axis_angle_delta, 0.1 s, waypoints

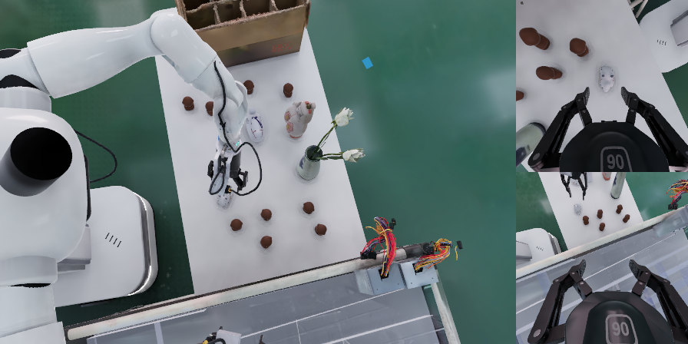R 342 -353 339, 27 44 -85, 94 -32 13, 95. L 343 64 75, -13 -28 -95, -90 44 -1, 72. Camera 404 -215 1333, 4 24 -97, 99 -15 0

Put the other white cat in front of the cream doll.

right position: 0.1 0.1 0.1; rotation: -0.36 0.46 0.81 0.6; gripper: 9.4
left position: -1.0 -1.1 -0.6; rotation: 0.05 0.27 -0.96 1.5; gripper: 7.2
